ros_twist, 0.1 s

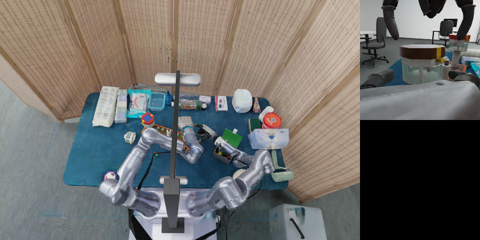R 413 -105 172, -25 97 0, 97 25 2, 87, tips -17 78 138, -22 154 133, -28 82 85, -45 82 78, -63 85 72. L 413 -75 235, 7 -26 -96, 98 18 2, 91, tips 0 71 141, 10 154 148, 16 84 79, 34 89 74, 51 88 66. Camera -188 -7 1331, 52 -1 -85, 2 -100 3

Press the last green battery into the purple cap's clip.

right_twist: {linear: {x: 0.001, y: -0.019, z: 0.006}, angular: {x: 0.00, y: 0.00, z: 0.00}}
right_gripper: {position: 0.094}
right_thumb: {thumb_x: 0.000, thumb_y: 0.000, thumb_z: 0.000}
right_index: {index_x: 0.000, index_y: 0.000, index_z: 0.000}
right_middle: {middle_x: 0.000, middle_y: 0.000, middle_z: 0.000}
right_ring: {ring_x: 0.000, ring_y: 0.000, ring_z: 0.000}
right_little: {little_x: 0.000, little_y: 0.000, little_z: 0.000}
left_twist: {linear: {x: 0.057, y: 0.017, z: 0.123}, angular: {x: -0.06, y: -0.18, z: -0.06}}
left_gripper: {position: 0.097}
left_thumb: {thumb_x: 0.000, thumb_y: 0.000, thumb_z: 0.000}
left_index: {index_x: 0.000, index_y: 0.000, index_z: 0.000}
left_middle: {middle_x: 0.000, middle_y: 0.000, middle_z: 0.000}
left_ring: {ring_x: 0.000, ring_y: 0.000, ring_z: 0.000}
left_little: {little_x: 0.000, little_y: 0.000, little_z: 0.000}
